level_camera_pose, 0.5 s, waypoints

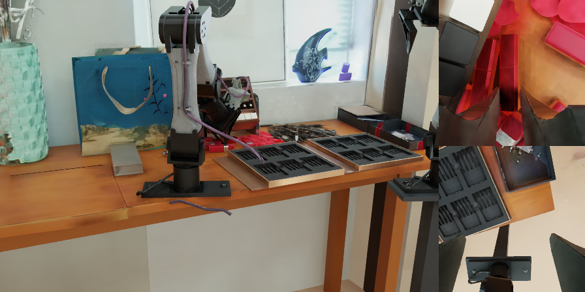R 575 139 1310, -2 87 48, 100 1 2, 87. L 13 415 1353, 39 67 63, 71 22 -67, 20. Camera 444, 0 31 95, 100 0 0
R644535578498587548600501502087 L503604588539567563571522433020

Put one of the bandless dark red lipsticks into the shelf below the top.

R644535578498587549600501502087 L505597588535570562569525432014
